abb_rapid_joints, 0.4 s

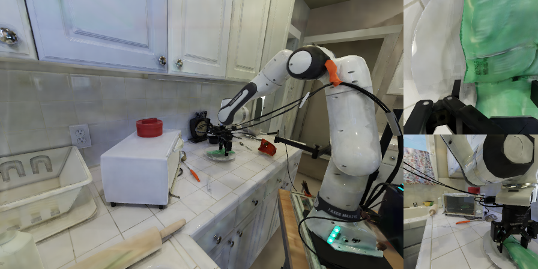R joints -24 19 -10 -120 4 140 107, 486 -326 26, 0 -1 -100, 61 -79 1, 82. Camera 326 628 448, 30 -90 -30, -94 -33 6
MoveAbsJ [-23.7,19.4,-10.1,-120.2,3.9,140.0,107.0], vmax, fine, tool0;
g_MoveTo 81.8;

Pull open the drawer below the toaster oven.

MoveAbsJ [-24.1,19.0,-10.0,-120.0,3.7,139.5,106.4], vmax, fine, tool0;
g_MoveTo 87.6;
